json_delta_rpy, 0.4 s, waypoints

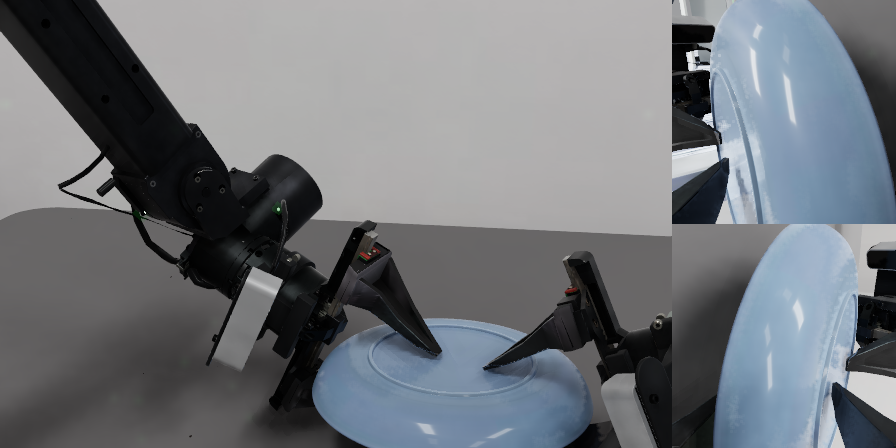R 229 -143 59, 30 85 -44, 15 41 90, 56. L 253 -67 56, -30 -85 -43, 13 41 -90, 63. Camera -331 -111 344, 95 16 -28, 16 -99 0

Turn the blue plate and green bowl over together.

{"right": {"position": {"x": 0.6, "y": -1.4, "z": 18.8}, "rotation": {"roll": 4.4, "pitch": -1.6, "yaw": 0.3}, "grip": 0.56}, "left": {"position": {"x": 1.9, "y": 4.1, "z": 19.0}, "rotation": {"roll": -4.4, "pitch": 1.6, "yaw": -0.2}, "grip": 0.64}}
